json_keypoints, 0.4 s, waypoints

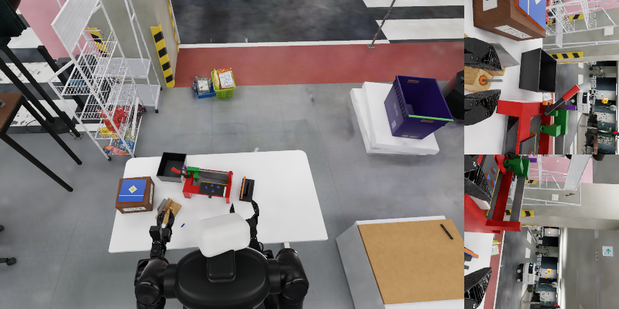R 415 -97 171, 98 20 6, 19 -98 7, 92. L 376 298 128, 95 -3 -31, -3 -100 0, 26. Camera -113 -26 1424, 55 -2 -84, -4 -100 0
{"right": {"points": [297.2, -120.7, 164.3, 403.9, -42.1, 167.2, 425.5, -152.1, 174.8]}, "left": {"points": [262.0, 301.4, 165.4, 375.3, 274.6, 128.2, 376.8, 320.7, 128.0]}}

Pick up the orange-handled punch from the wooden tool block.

{"right": {"points": [297.2, -120.1, 164.6, 403.8, -41.5, 167.4, 425.5, -151.5, 175.2]}, "left": {"points": [294.1, 299.2, 135.6, 407.0, 271.6, 98.0, 408.9, 317.2, 98.1]}}
